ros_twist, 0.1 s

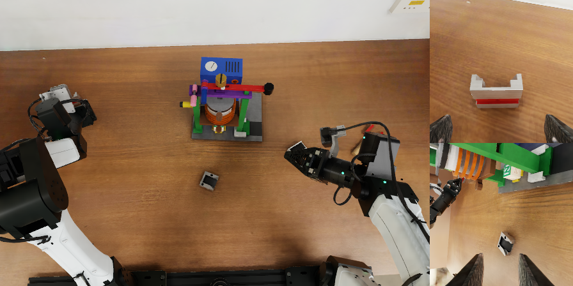R 282 -167 154, 49 74 -46, 5 -54 -84, 27. L 501 447 42, 80 31 -51, 36 -93 0, 73. Camera 70 30 787, 37 -2 -93, -3 -100 1

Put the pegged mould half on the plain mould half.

right_twist: {linear: {x: 0.000, y: 0.000, z: 0.000}, angular: {x: 0.00, y: 0.00, z: 0.00}}
right_gripper: {position: 0.027}
left_twist: {linear: {x: 0.025, y: 0.010, z: -0.012}, angular: {x: 0.00, y: 0.00, z: 0.00}}
left_gripper: {position: 0.074}
